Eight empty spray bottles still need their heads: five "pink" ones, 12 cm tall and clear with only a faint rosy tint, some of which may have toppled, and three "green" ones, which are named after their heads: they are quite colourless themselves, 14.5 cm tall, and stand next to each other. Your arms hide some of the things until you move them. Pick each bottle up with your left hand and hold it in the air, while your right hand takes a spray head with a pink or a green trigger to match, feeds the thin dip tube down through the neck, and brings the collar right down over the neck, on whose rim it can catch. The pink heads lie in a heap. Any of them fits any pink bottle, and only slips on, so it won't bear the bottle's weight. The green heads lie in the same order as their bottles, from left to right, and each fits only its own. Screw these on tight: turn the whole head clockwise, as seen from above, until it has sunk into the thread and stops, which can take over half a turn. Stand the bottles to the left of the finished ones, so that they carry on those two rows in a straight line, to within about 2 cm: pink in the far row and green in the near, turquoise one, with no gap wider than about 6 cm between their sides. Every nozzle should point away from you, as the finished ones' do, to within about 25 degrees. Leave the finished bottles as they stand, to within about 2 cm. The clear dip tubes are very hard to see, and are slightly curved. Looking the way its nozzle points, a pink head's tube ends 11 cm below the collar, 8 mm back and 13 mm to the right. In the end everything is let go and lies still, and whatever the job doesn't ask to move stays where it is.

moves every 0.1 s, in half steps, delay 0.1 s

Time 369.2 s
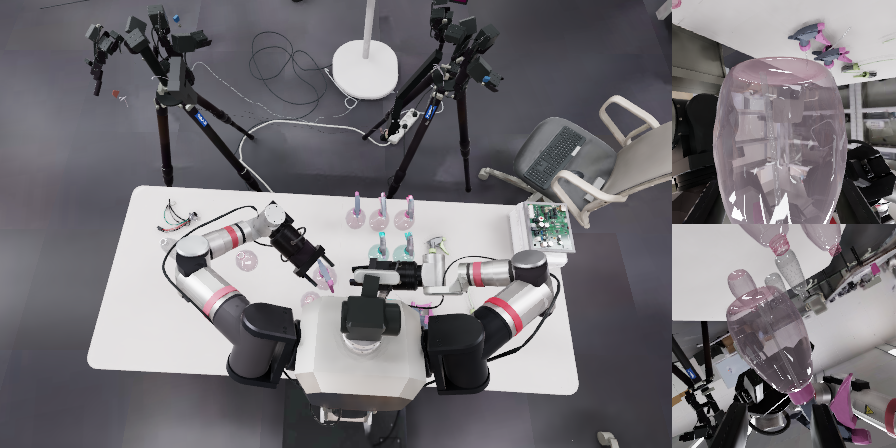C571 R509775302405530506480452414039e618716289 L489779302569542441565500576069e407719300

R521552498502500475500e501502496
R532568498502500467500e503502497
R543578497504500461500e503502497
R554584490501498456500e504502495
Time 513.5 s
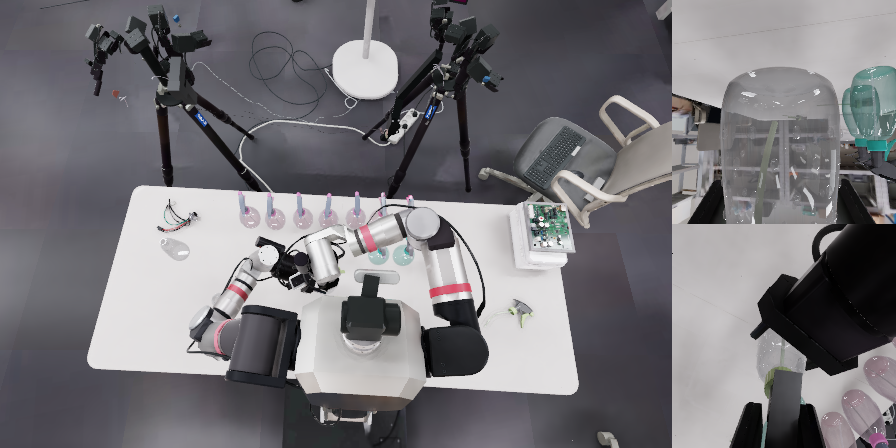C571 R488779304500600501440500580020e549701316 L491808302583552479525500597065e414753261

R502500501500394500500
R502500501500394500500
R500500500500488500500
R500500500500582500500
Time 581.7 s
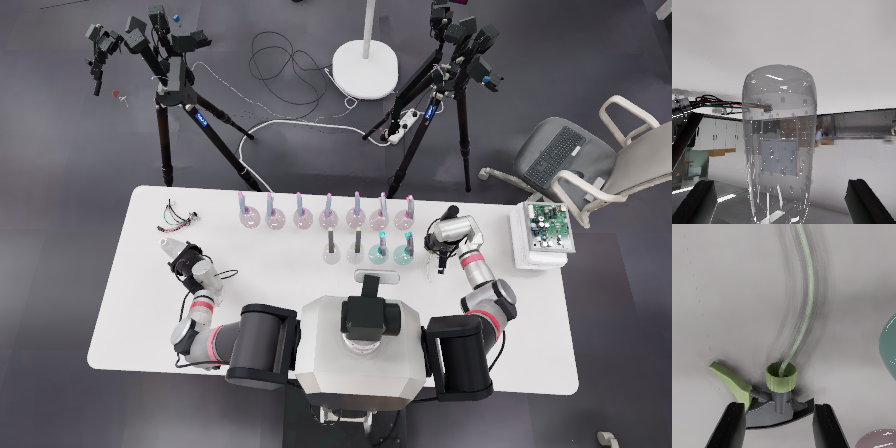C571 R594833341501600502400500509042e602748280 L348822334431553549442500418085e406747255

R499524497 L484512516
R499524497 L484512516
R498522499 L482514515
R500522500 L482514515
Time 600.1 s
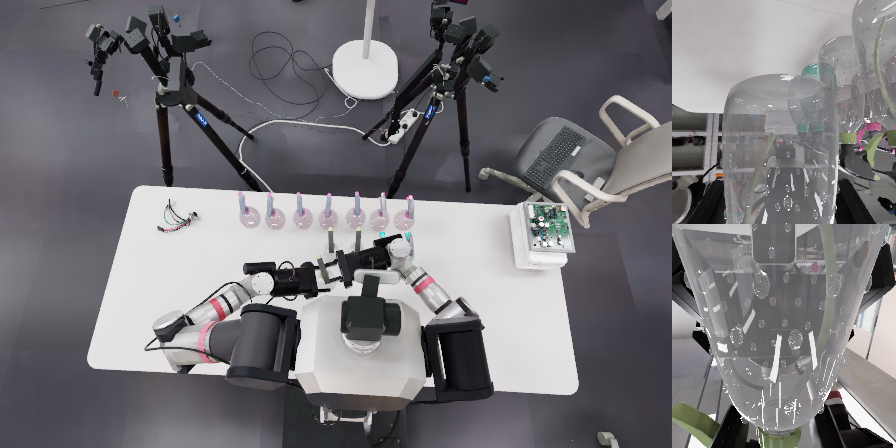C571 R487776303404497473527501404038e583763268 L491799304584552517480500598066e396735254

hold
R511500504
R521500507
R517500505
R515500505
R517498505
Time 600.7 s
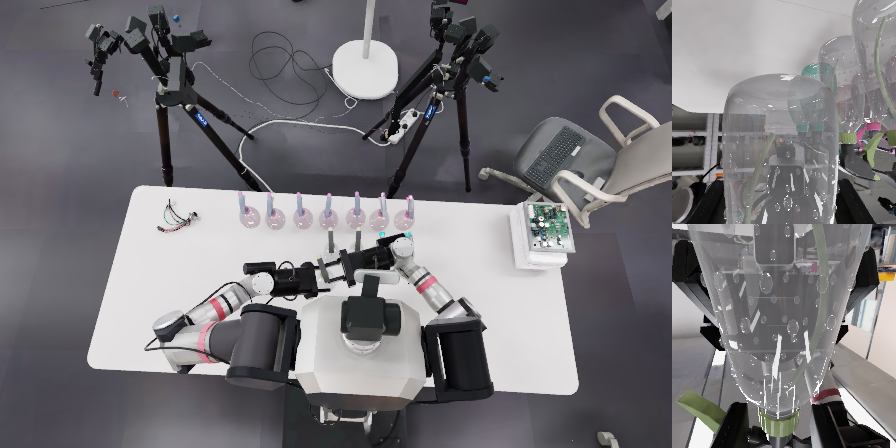C571 R490775303404497473527501404038e584763268 L491799304584552517480500598066e396735254

R517498505
R517492505
R519488506
R521484507
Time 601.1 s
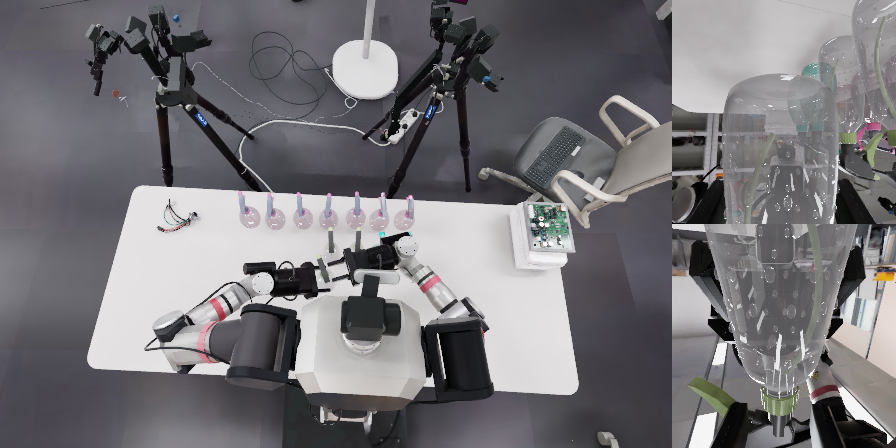C571 R494774305404498473527501404038e586762268 L491799304584552517480500598066e396735254

R522482505
R522482505
R522482505
R511490504
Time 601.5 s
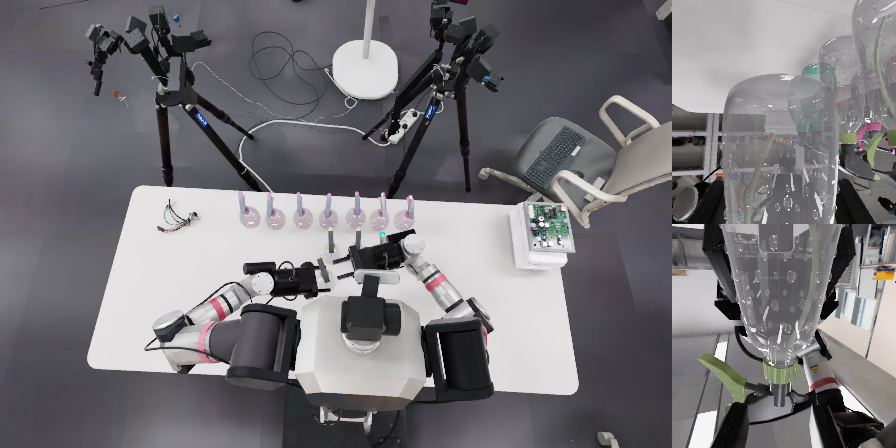C571 R498771306404498473527501404038e589761268 L491799304584552517480500598066e396735254

R504496501
hold
hold
R498478499512490502500e498492525
R498434499537466501500e497472575
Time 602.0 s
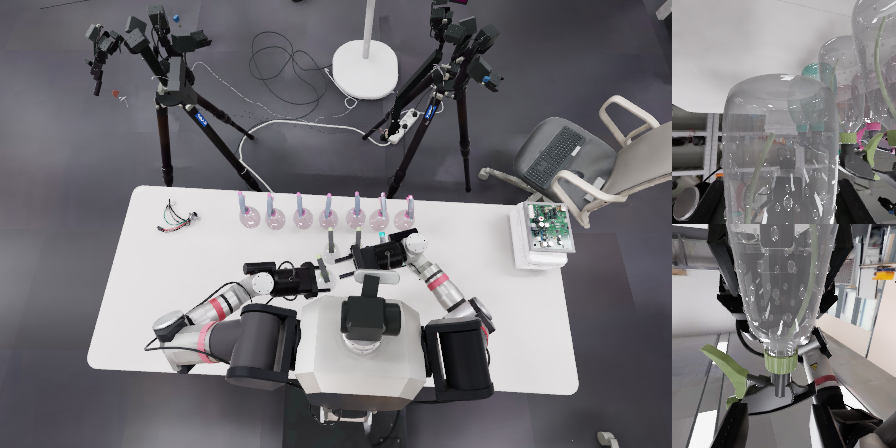C571 R498769306404498471529503404038e590759272 L491799304584552517480500598066e396735254

R503404497556450501500e496450610
R505420497548458501500e496452591
R503466497521482500500e497476541
R501494498
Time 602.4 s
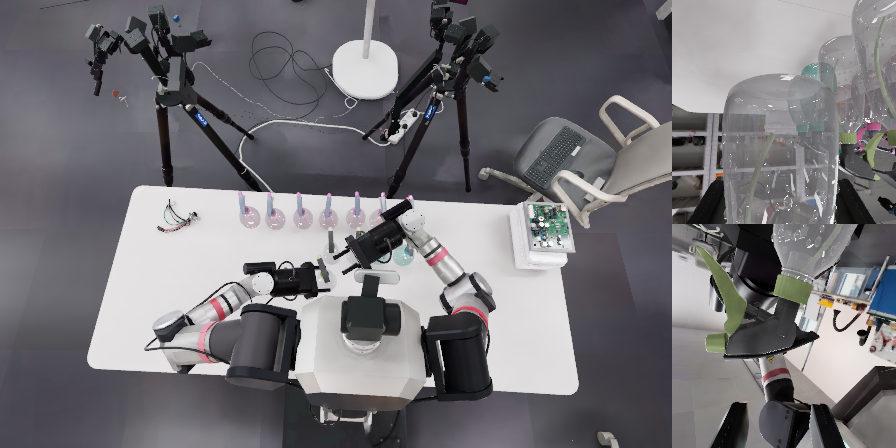C571 R499755305415509448552530420038e589753285 L491799304584552517480500598066e396735254

hold
hold
hold
R496500499503496499500e498496508
R486496491509490497500e489490520
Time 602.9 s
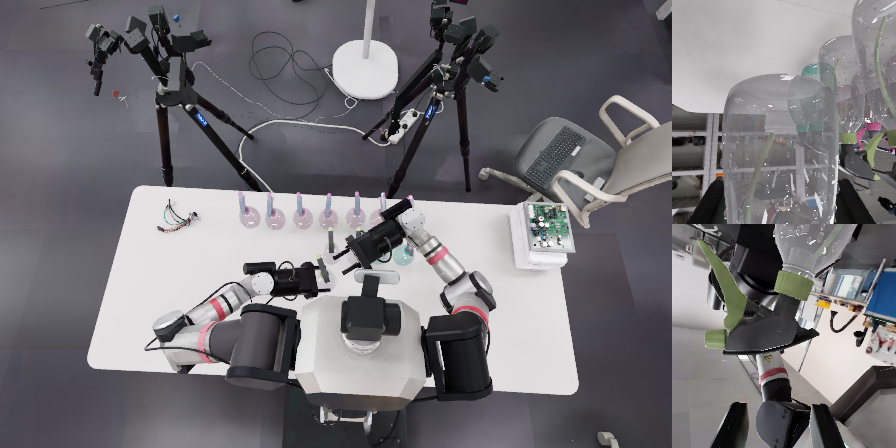C571 R499755305415510448553530421038e589751287 L491799304584552517480500598066e396735254

R474492481517482493500e481482534
R465490470527472488500e470474549
R463492465536466484500e462462561
R462494463543462482500e453450567
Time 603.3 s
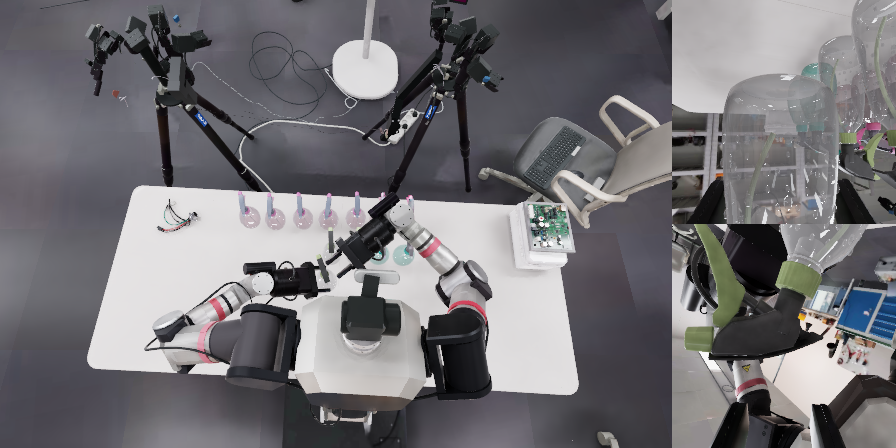C571 R493754300427527437568538438038e583745296 L491799304584552517480500598066e396735254

R466500462549458478500e446438569
R473506466557456474500e440426569
R480512477562458471500e438416564
R487516489564460472500e434410555
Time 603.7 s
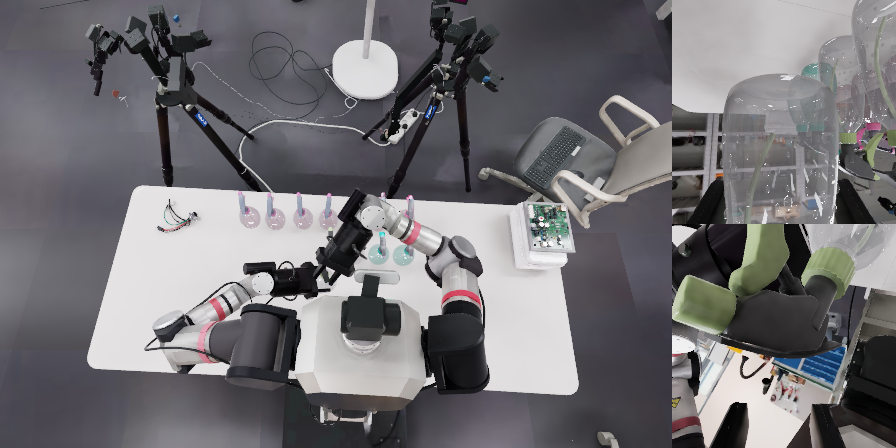C571 R487755293455564437589540478038e572731308 L491799304584552517480500598066e396735254

R495516503564462470500e433406544
R501514515564464470500e435404532
R505508525563468474500e441408521
R507502532558474477500e448416511
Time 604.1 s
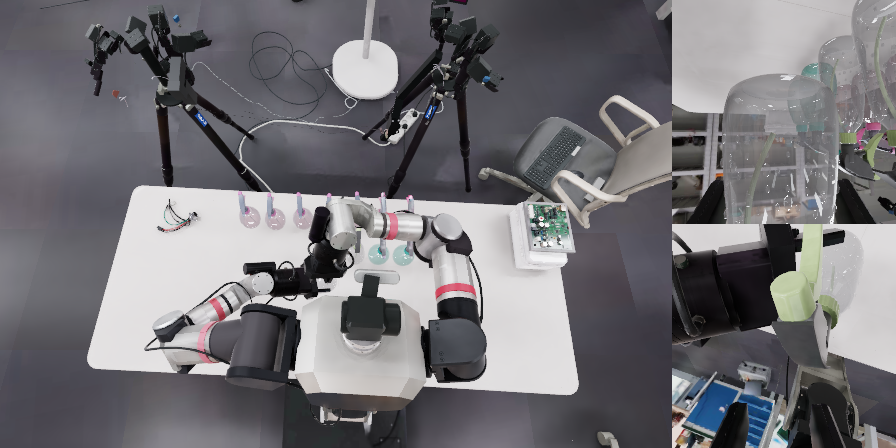C571 R487758296484593466596522517038e560713316 L491799304584552517480500598066e396735254

R507498536551478479500e453426504
R506494533543482482500e461438498
R504494527533488488500e472454497
R503496518519492493500e484474497
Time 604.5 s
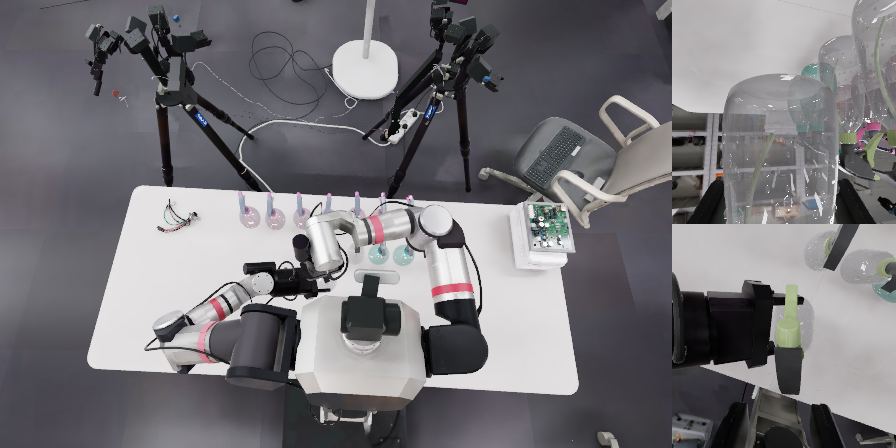C571 R488757302499600496594502533038e552701317 L491799304584552517480500598066e396735254

R502498507508496496500e494490498
hold
hold
hold
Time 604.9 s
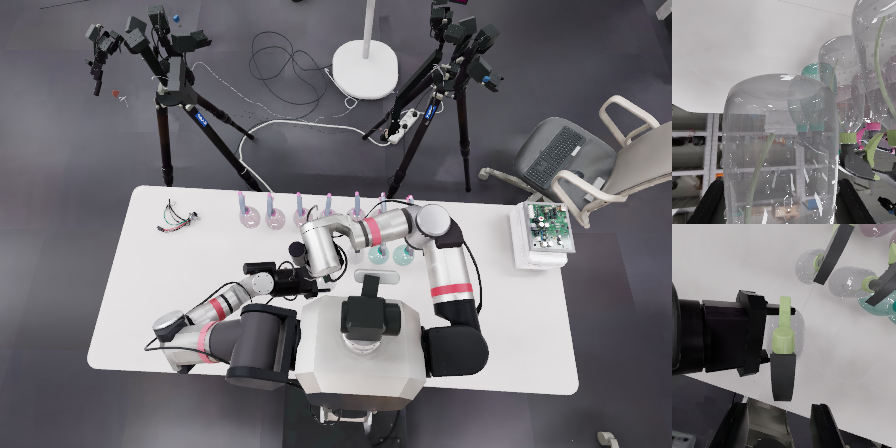C571 R488757303501600499594500535038e550698316 L491799304584552517480500598066e396735254

hold
R500510500500502500500
R500518500500504500500
R500514500e502486501
R498512499500504500500e502480501
R501514503
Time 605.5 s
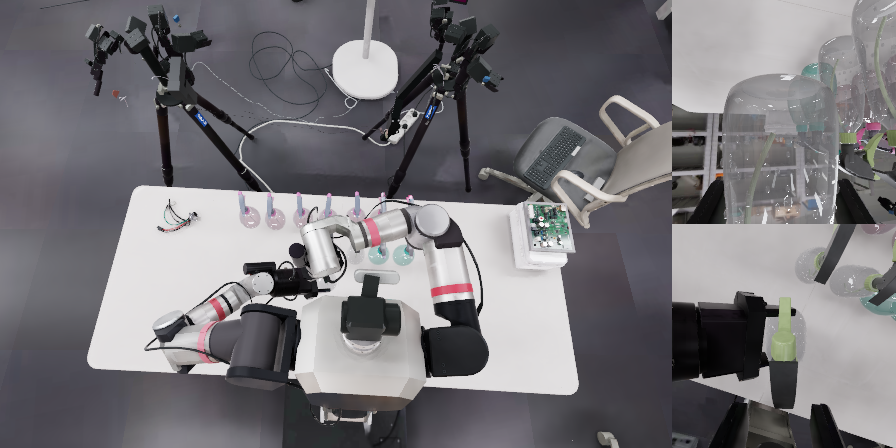C571 R488760303501600499595500532038e550698316 L491799304584552517480500598066e396735254

R502516501
R500514500
R499514497499502502500
R499514497
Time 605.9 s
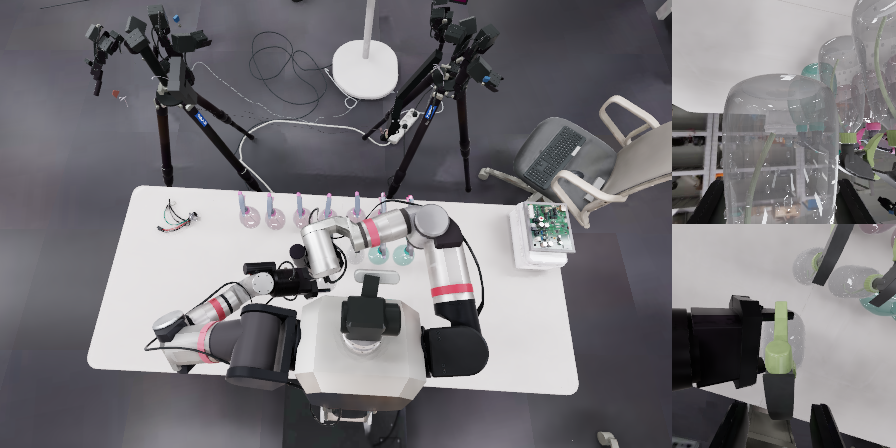C571 R488763304501600499595500531038e550698316 L491799304584552517480500598066e396735254

R501512498e500496500
R500510500e500494500
R502508501
R500508500
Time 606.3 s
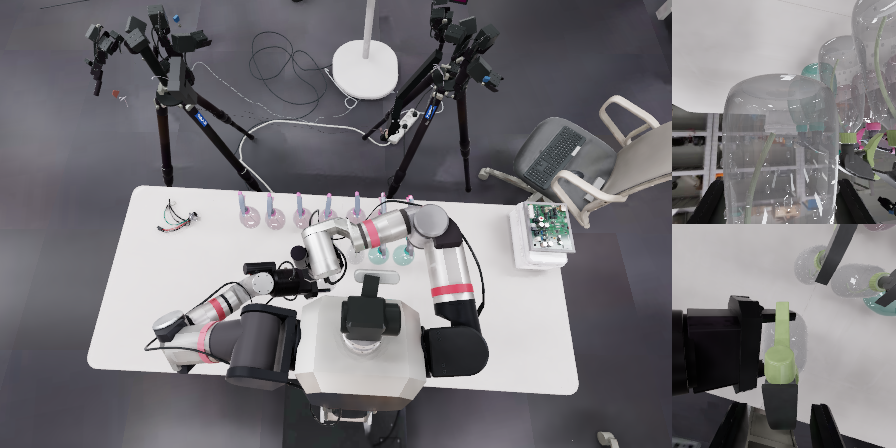C571 R488765303500600499595500531038e551698316 L491799304584552517480500598066e396735254

R500508500
R500506500
R499506497
R499506497
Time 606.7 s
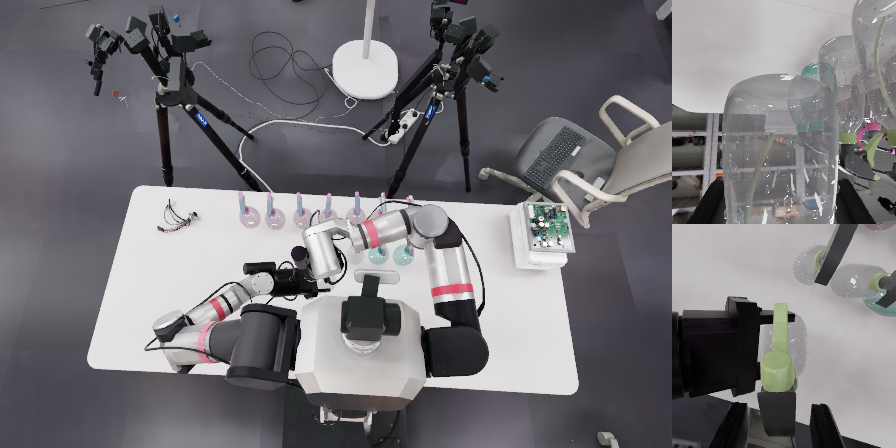C571 R488766303500600499595500531038e551699316 L491799304584552517480500598066e396735254

R498506499500502500493
R500506500500502500493
R500506500
R501506498
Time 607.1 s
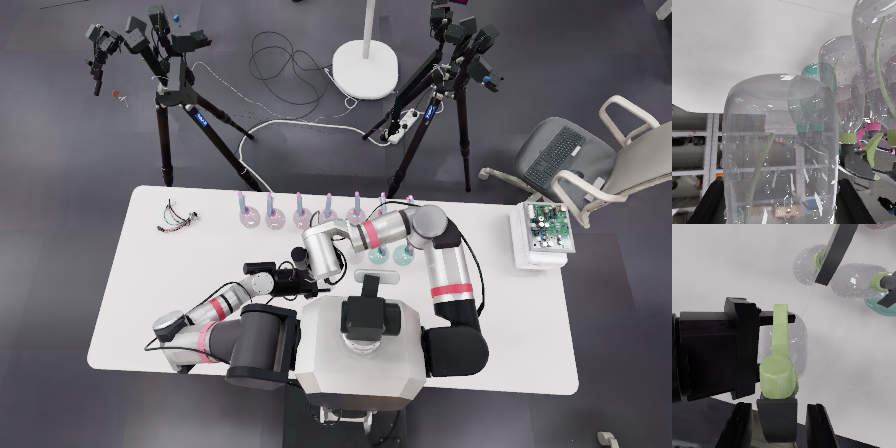C571 R488767304501600499595500530032e550699316 L491799304584552517480500598066e396735254

R499506497
R499506497
R498508499
R500508500
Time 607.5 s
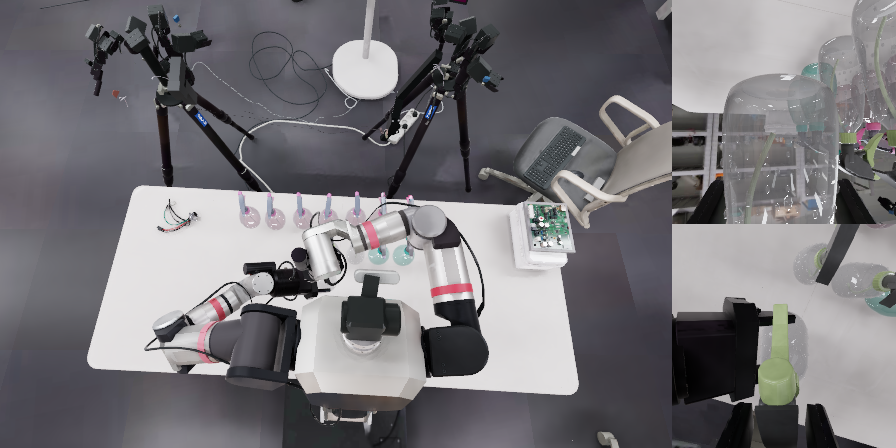C571 R488768303501600499595500530032e550700316 L491799304584552517480500598066e396735254

R500504500
R498502499500500500492
R498500499500498500492
R501500498500498500491
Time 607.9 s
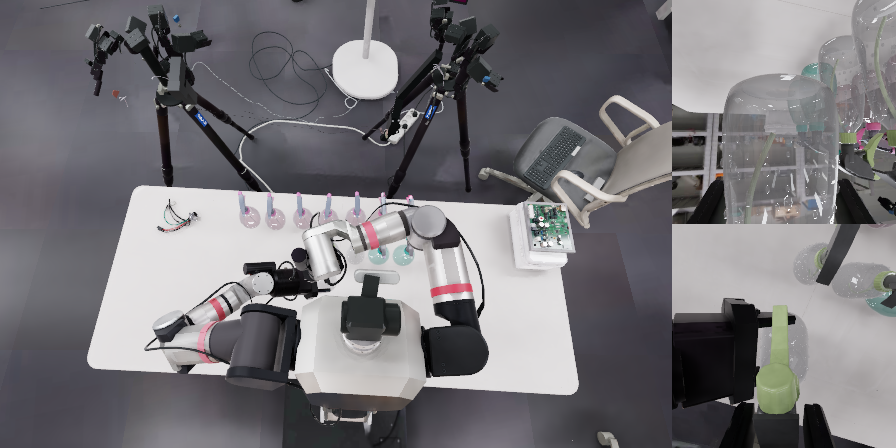C571 R488769303501600499595500530025e550700316 L491799304584552517480500598066e396735254

R500500500500500500494
hold
hold
hold
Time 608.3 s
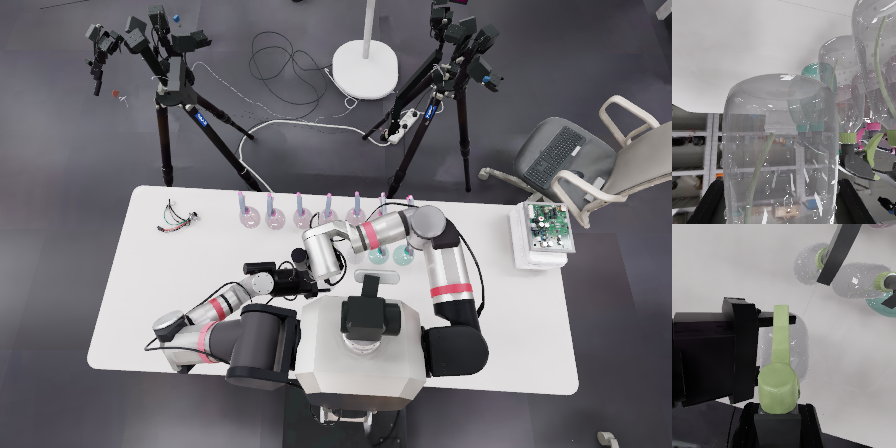C571 R488769303501600499595500531020e550700316 L491799304584552517480500598066e396735254

hold
R500500500500462500500
R500500500498422499500
R500500500498410499500
R499500497500412500500
R499500497500498500500
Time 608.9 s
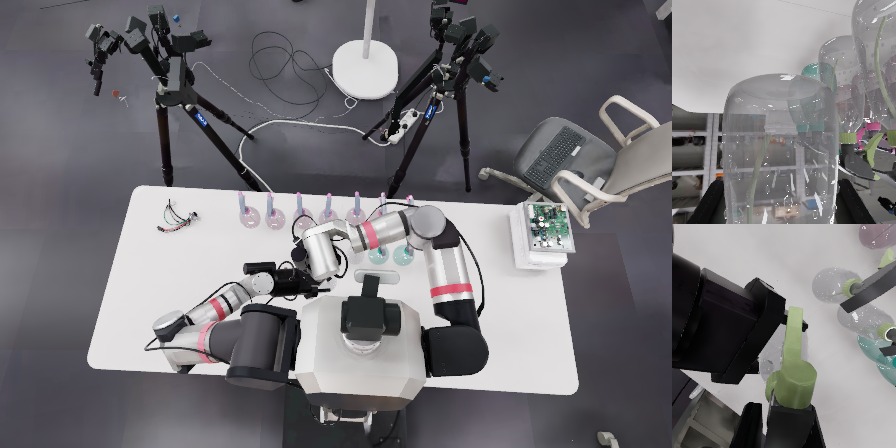C571 R488769304501600500559500581020e550700316 L491799304584552517480500598066e396735254

R499500497500582500500
R500500500500606500500
R500500500500606500500
R500500500500606500500
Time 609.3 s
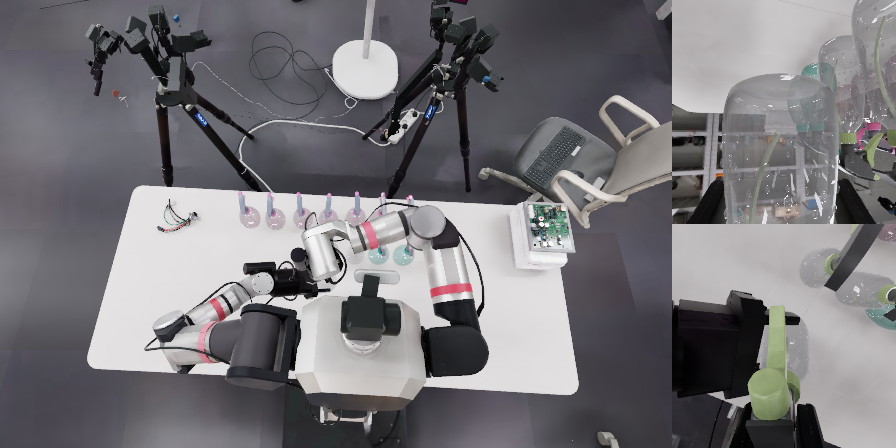C571 R488769303501600499597499522020e550700316 L491799304584552517480500598066e396735254

R500500500500606500500
R502500501500558500500
R502500501500512500500
hold
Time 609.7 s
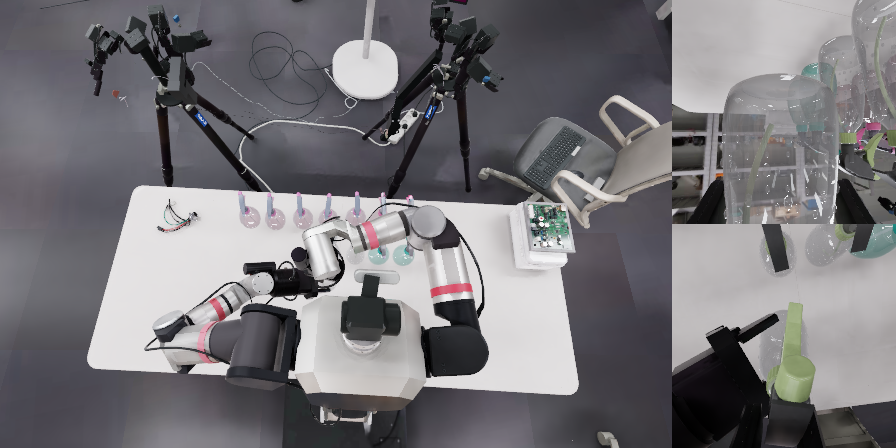C571 R488769303500600499597499477020e550700316 L491799304584552517480500598066e396735254

hold
R500498500500546500500
R500498500500594500500
R500500500500560500500
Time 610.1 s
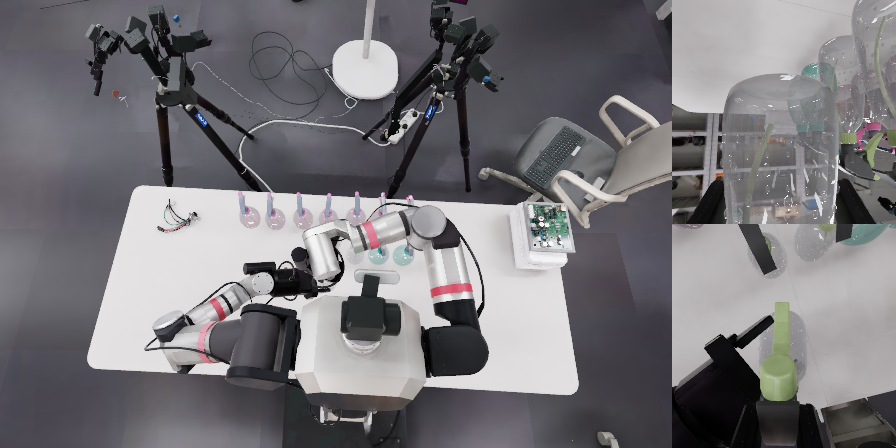C571 R488769303500600499583499444020e550700316 L491799304584552517480500598066e396735254

R500500500502512501500
hold
hold
hold
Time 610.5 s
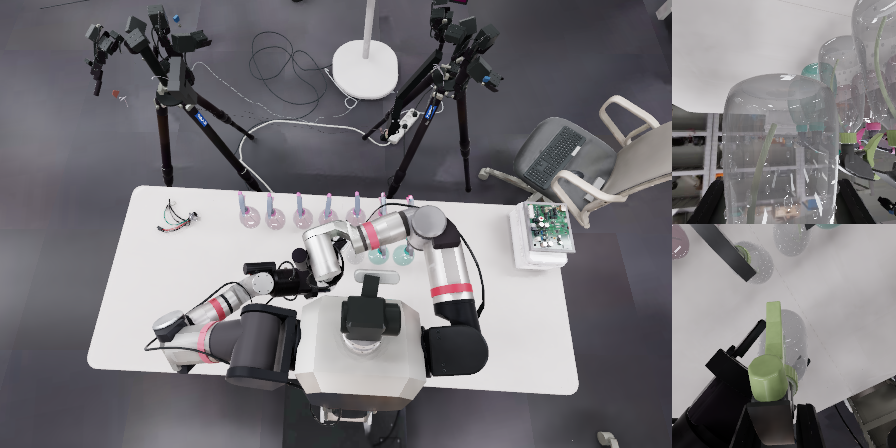C571 R488769303500600499580500440020e551701316 L491799304584552517480500598066e396735254

R500500500500546500500
R500500500500594500500
R500500500500560500500
R500500500499512502500
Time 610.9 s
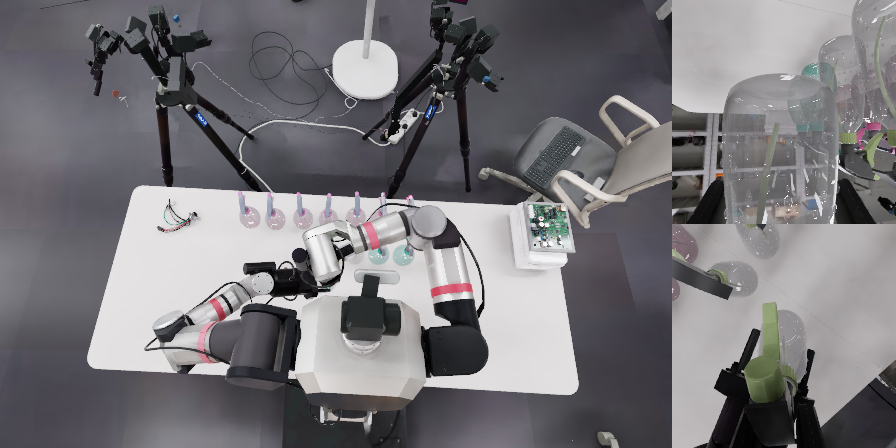C571 R488769303500600500549500413020e551701316 L491799304584552517480500598066e396735254

hold
hold
hold
R499500497500546500500
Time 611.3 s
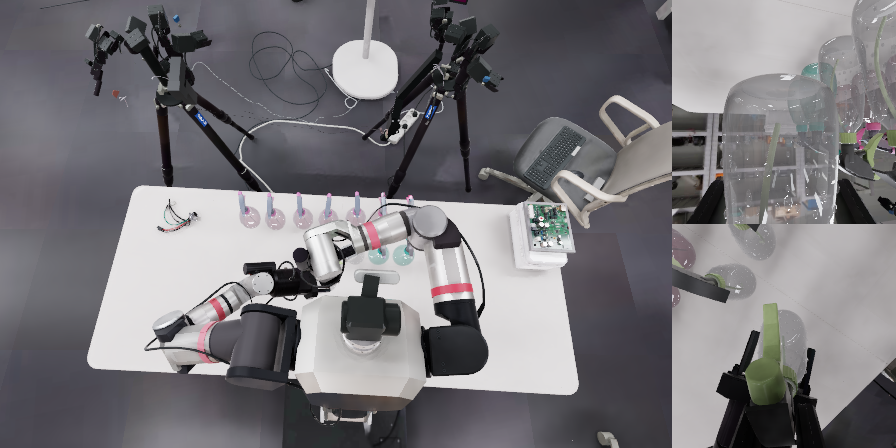C571 R488769303499600499549500413020e551701317 L491799304584552517480500598066e396735254

R499500497500594500500
R501500498500560500500
R501500498500512500500
hold
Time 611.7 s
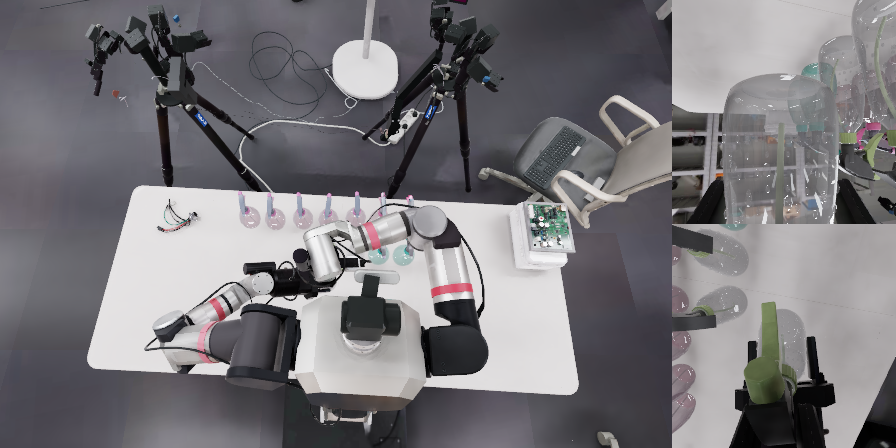C571 R488769303499600500511500401020e551701317 L491799304584552517480500598066e396735254

hold
R500500500498546499500
R500500500498594499500
R501502498500560500500
R501502498500514500500
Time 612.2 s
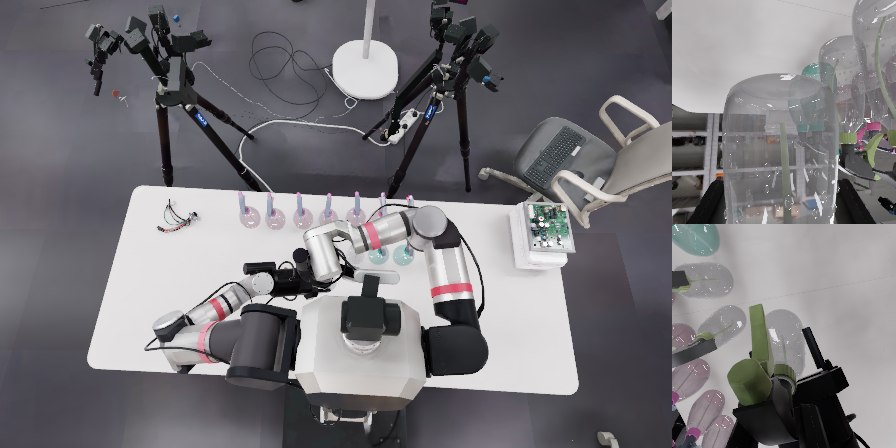C571 R488769303499600500471500404024e551702317 L491799304584552516481500598066e396735254

hold
hold
hold
R500500500500500500519
R500500500500500500519
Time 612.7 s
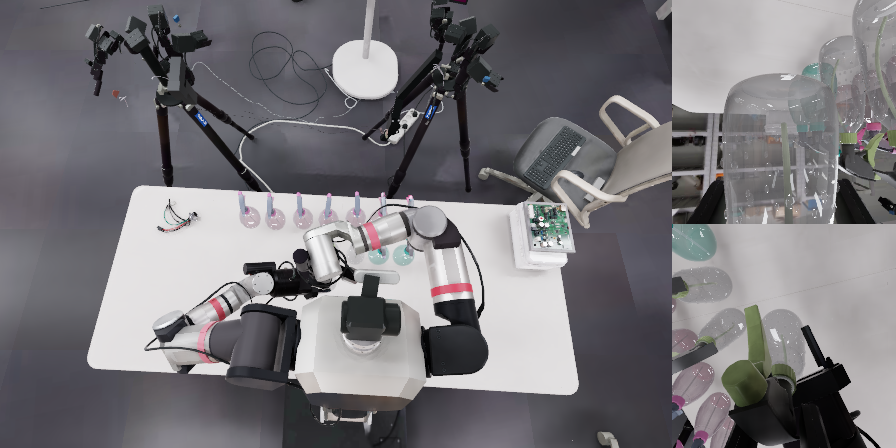C571 R488769303499600500470500404030e551702317 L491799304584552517480500598065e396735254

R500500500500500500513
hold
hold
hold
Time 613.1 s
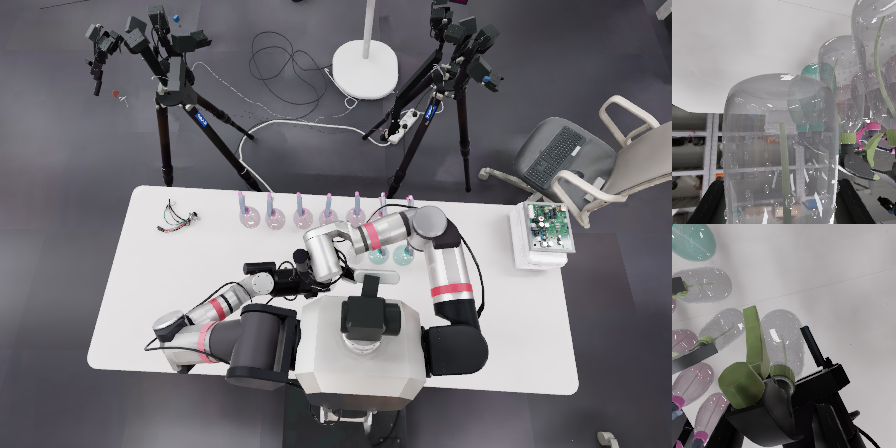C571 R488769303499600500470500404042e551701317 L491799304584552517480500598065e396735254

hold
R500490500
R500480500
R499472502
R499472502
R499472502
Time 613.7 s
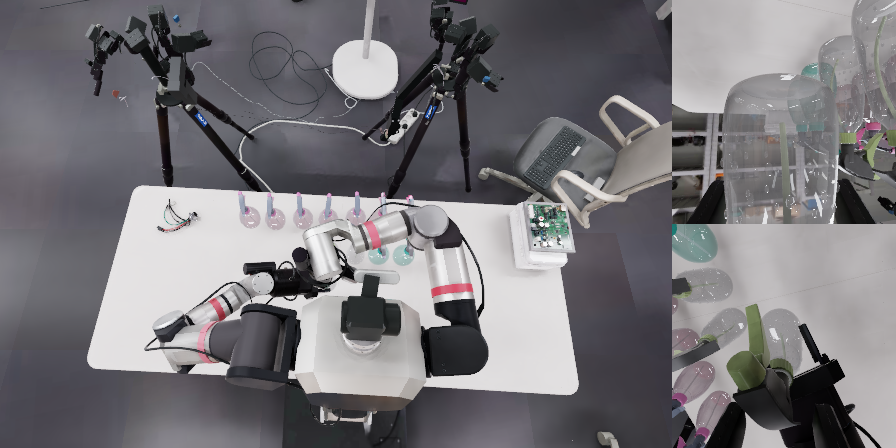C571 R488765303499600500470499404042e551699317 L491799304584552517480500598065e396735254

R501472503
R502472501
R500472500e498472499
R499484502500454500500e498480499
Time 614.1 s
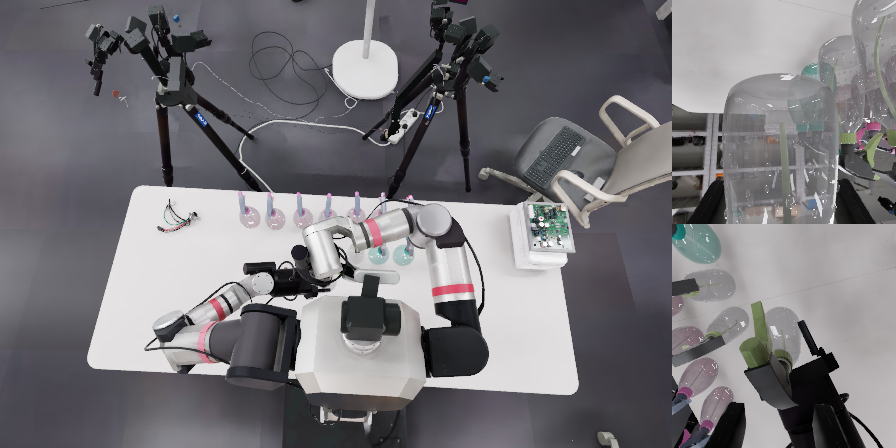C571 R488759303499600500470499404042e551697317 L491799304584552517480500598065e396735254

R499494504500410500500
R501500503500398500500
R500500500500396500500
R500500500502396501500
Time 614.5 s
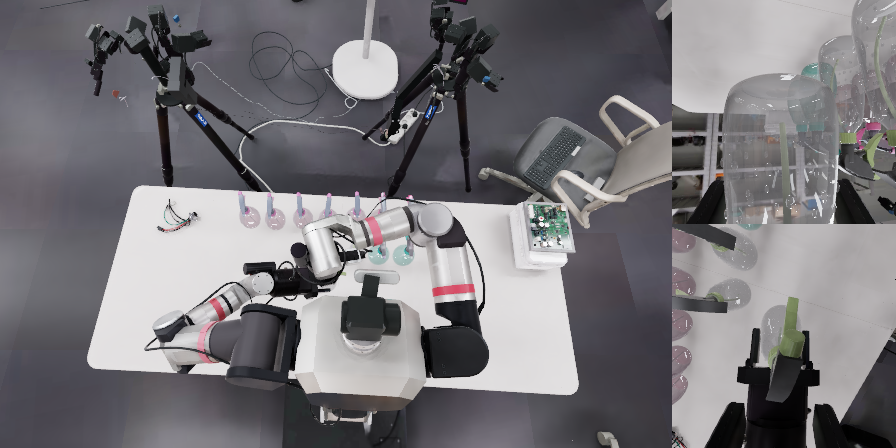C571 R488759303499600499543499410042e551695317 L491799304584552517480500598065e396735254

R499498502502396501500
R500498500500396500500
R497500501500398500500
R499500502500442500500
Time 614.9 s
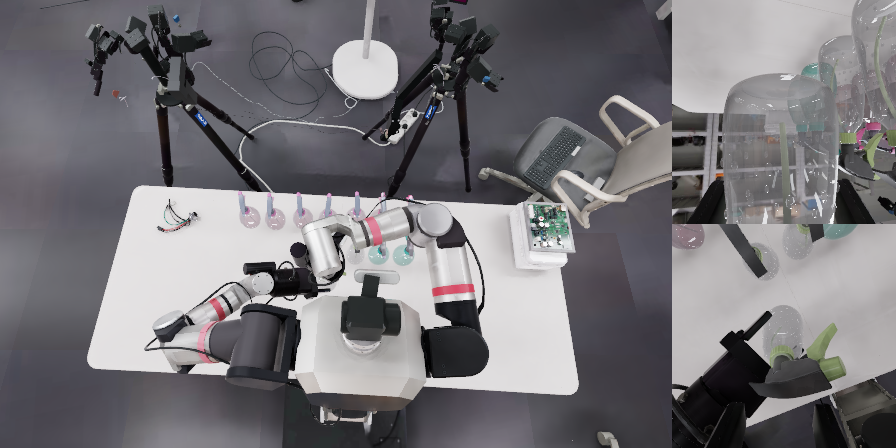C571 R488759303500600499594500467042e551696316 L491799304584552517480500598065e396735254

R499498502500488500500
hold
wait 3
L454526527501484509490e493488489
L357566572502456528490e481468479
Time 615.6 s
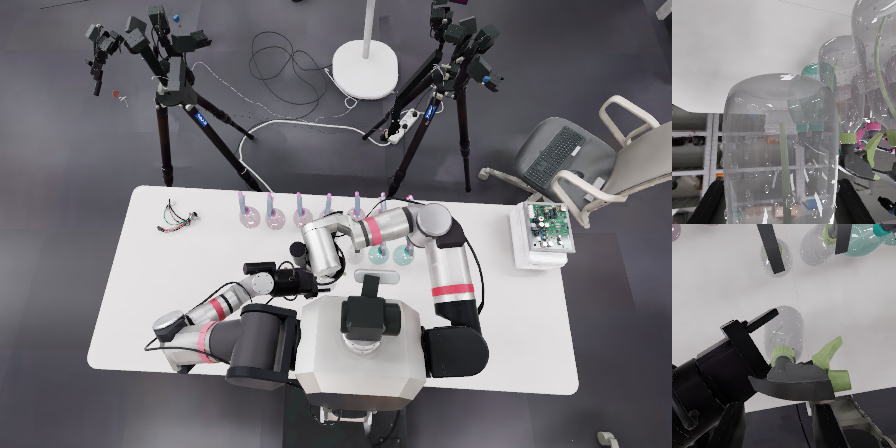C571 R488758303500600499596500472042e551696316 L488800306582553520476500597065e396734254

L324574576500452534490e479460481
L400538535500476519490e488478490
L477508505501494504490
hold
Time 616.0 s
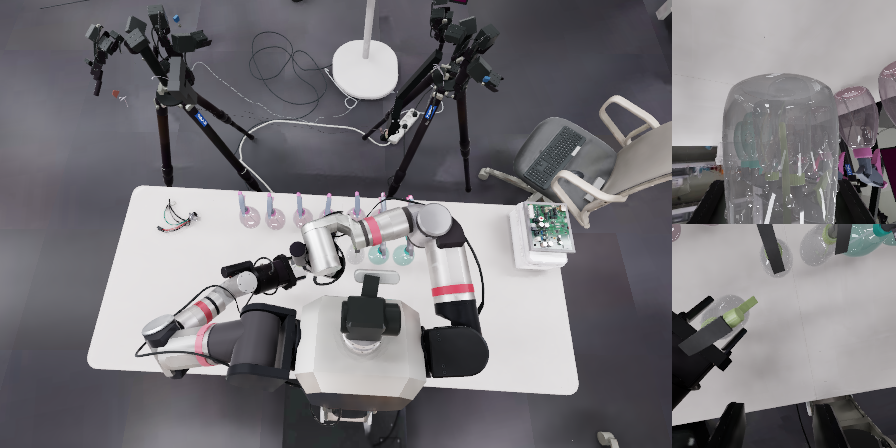C571 R488758303500600499596500472042e551696316 L466809316568564537457494590065e393729251

hold
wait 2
L503502503500498500490e502502501
L508500520506490496490e508514496
L517498539512478489490e518530489
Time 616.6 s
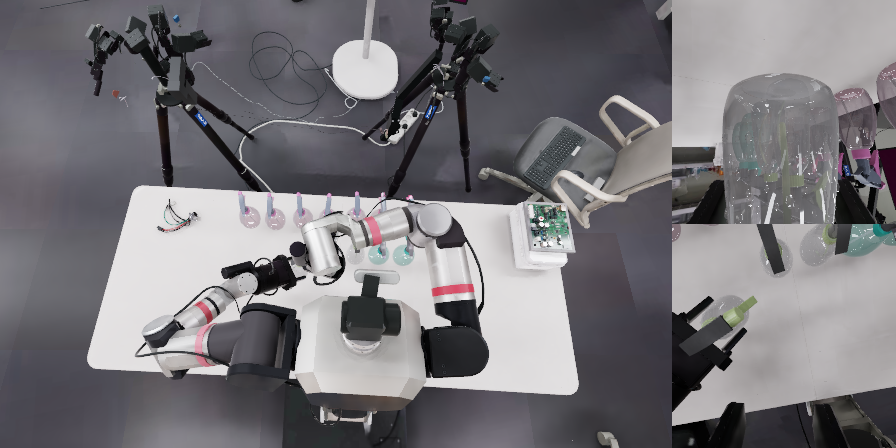C571 R488758303500600499596500472042e551696316 L467809318567562540454493588065e395732250

L518500554513466485490e528546484
L517502564516458484490e538556479
L512504569516450482490e550562476
L505508564514442483490e558566477
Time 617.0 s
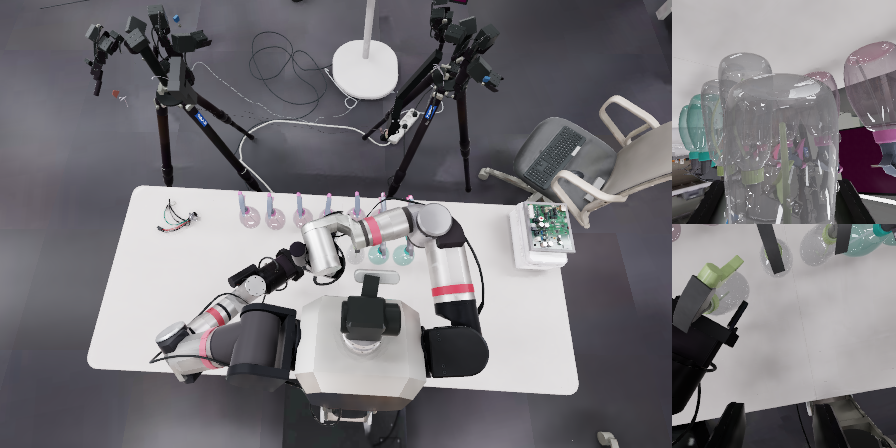C571 R488758303500600499596500472042e551696316 L470809331558549565429491570065e402741246

L495516555509438486490e563560480
L495524542504440489490e571560481
L491532529499440489490e578556479
L492536512494444492490e579550481
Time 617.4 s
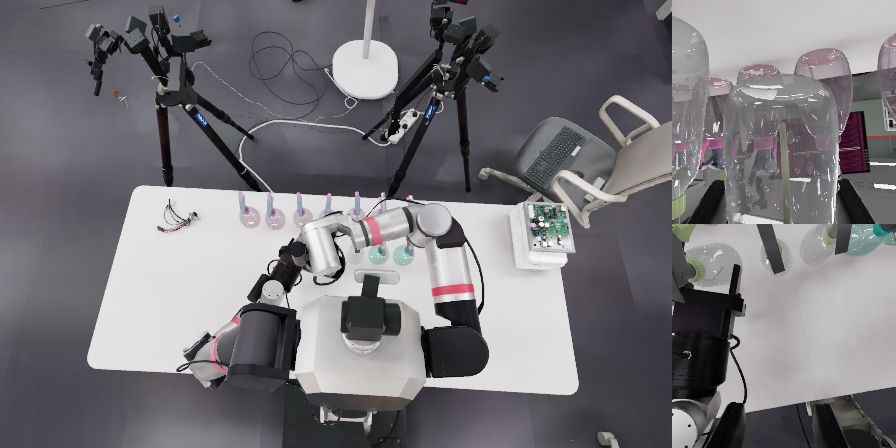C571 R488758303500600499596500472042e551696316 L467814340526543587405496530065e416753241

L496538499490450493490e574540484
L499538489489456494490e569532488
L503534484488464498490e559524492
L507526483490474499490e545516496
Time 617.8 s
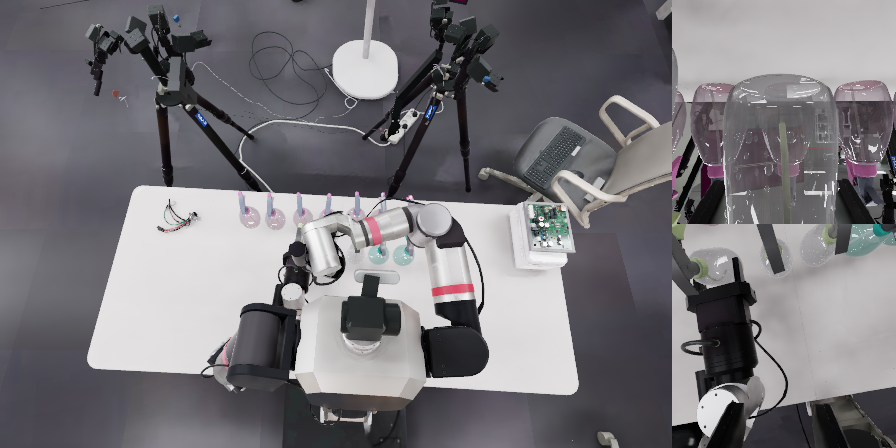C571 R488758303500600499596500472042e551696316 L465821339498549587400499498065e429760239

L507516490494486498490e526510498
L505506497e511504499
hold
hold
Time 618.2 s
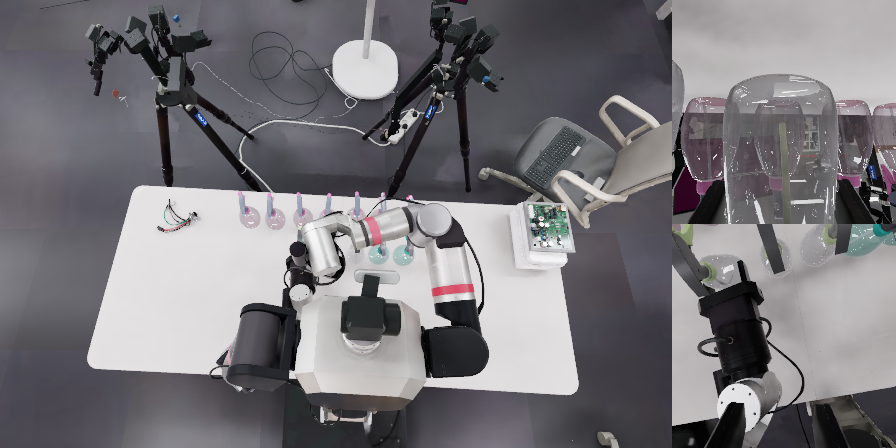C571 R488758303500600499596500472042e551696316 L466823337493551586400500492065e434762238

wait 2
L499510502
L500520500
L500522500
L502518501
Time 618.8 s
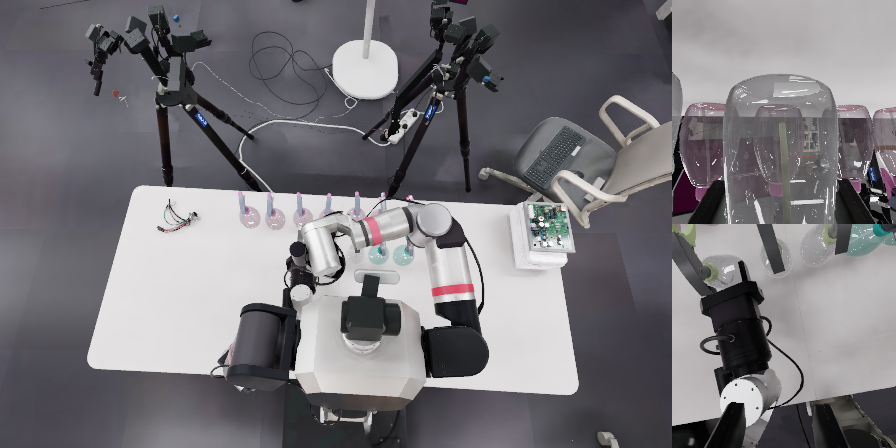C571 R488758303500600499596500472042e551696316 L466826337493551585400500492065e434762239

L501514503e493502517
L502512501e490500518
L500506500
hold
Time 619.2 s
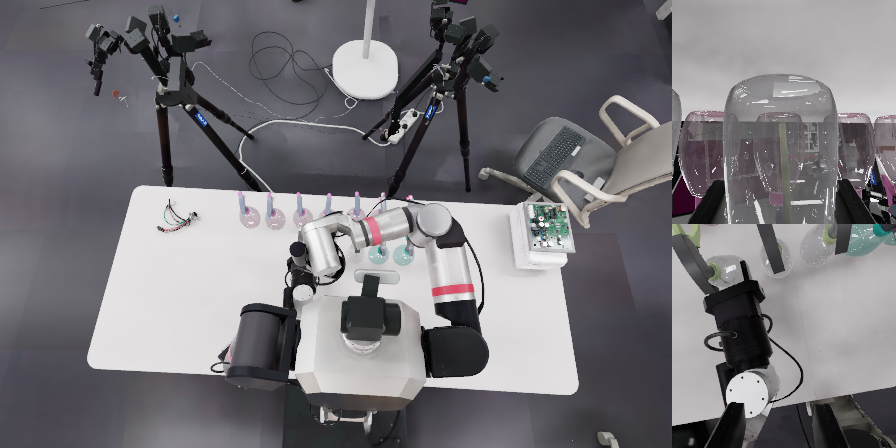C571 R488758303500600499596500472042e551696316 L466828337493551585400500492065e434763241

L500500500500500500521
L500500500500500500521
L500500500500502500518
hold
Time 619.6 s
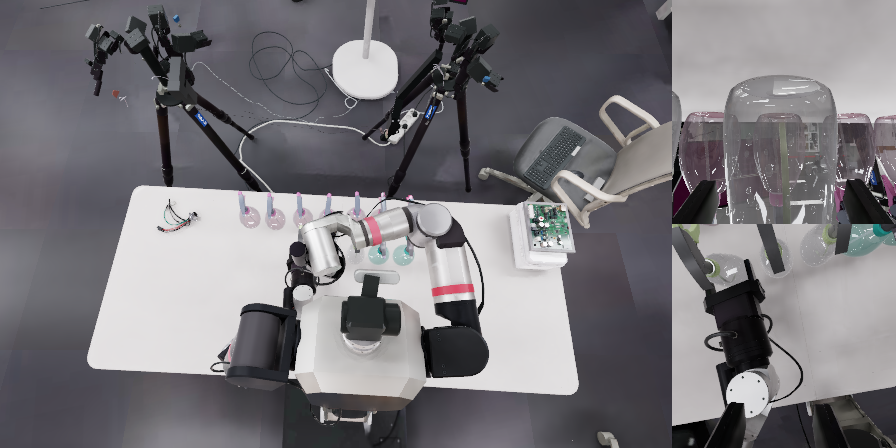C571 R488758303500600499596500472042e551696316 L466828337493551586400500492085e434763241

hold
hold
hold
L501494490
L502486480
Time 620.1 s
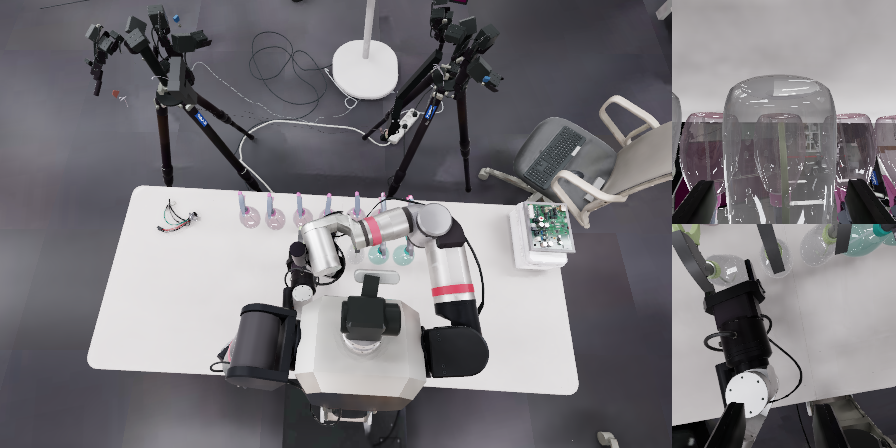C571 R488758303500600499596500472042e551696316 L467828337494551586400501492085e433762240

L500486473
L498484474
L497482476
L498480479
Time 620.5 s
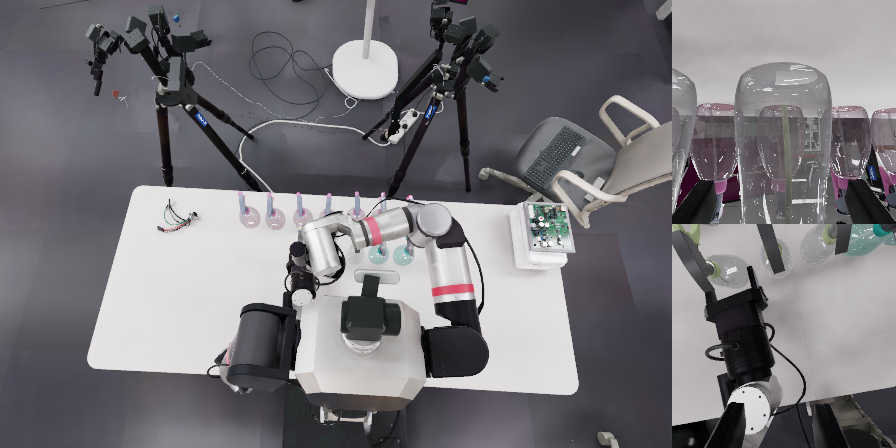C571 R488758303500600499596500472042e551696316 L467824333494551586400501492085e432761237

L500480479
L498480479
L499480477
L499480477
